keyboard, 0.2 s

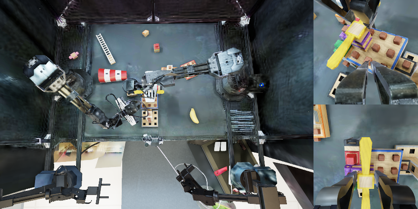R -22 909 242, 1 100 3, 1 3 -100, 30. L -85 913 182, 63 53 56, 55 21 -81, 0. Camera 1035, 1 98 19, 100 -1 0

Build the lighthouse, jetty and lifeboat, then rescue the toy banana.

R> d1 f5 x11
